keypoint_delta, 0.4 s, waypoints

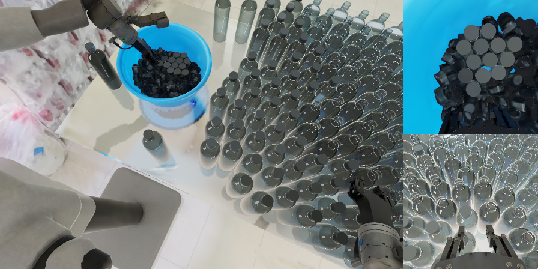R 372 499 56, 46 60 66, 82 0 -58, 35. L -184 692 560, 34 93 15, 41 0 -91, 36. Camera 788, 0 94 34, 100 0 0

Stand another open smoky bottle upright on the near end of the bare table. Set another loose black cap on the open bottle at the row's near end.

R546529439568486472541487445 L500506500499499505503500496
